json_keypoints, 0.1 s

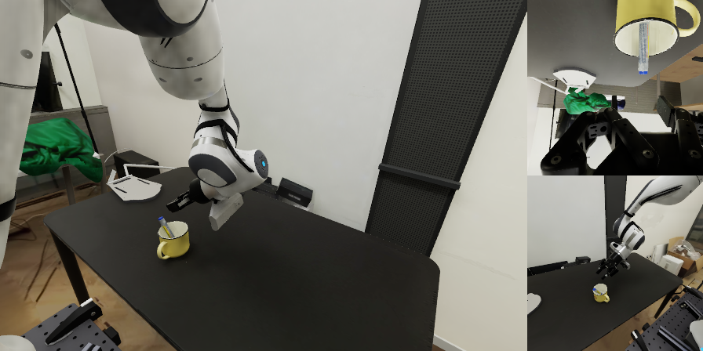R 471 269 184, -9 82 -56, -99 -13 -3, 55. Camera 38 -313 603, 77 48 -43, 54 -84 3
{"arm": {"points": [481.7, 169.9, 251.1, 507.8, 273.5, 185.0, 433.7, 263.8, 182.7]}}

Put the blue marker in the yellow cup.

{"arm": {"points": [475.3, 156.0, 296.5, 514.1, 260.1, 226.1, 407.4, 243.9, 226.0]}}
